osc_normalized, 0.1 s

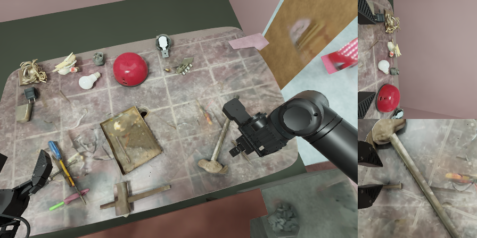R 357 -399 73, 0 0 -100, 34 -94 0, 32. L 481 228 246, 95 -16 -26, -16 -99 2, 108. Camera 275 -156 774, 33 -8 -94, -24 -97 0

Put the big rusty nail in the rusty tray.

[-0.007, -0.034, -0.021, 0.002, 0.000, 0.005, 0.39, 0.000, 0.000, 0.000, 0.000, 0.000, 0.000, -1.00]
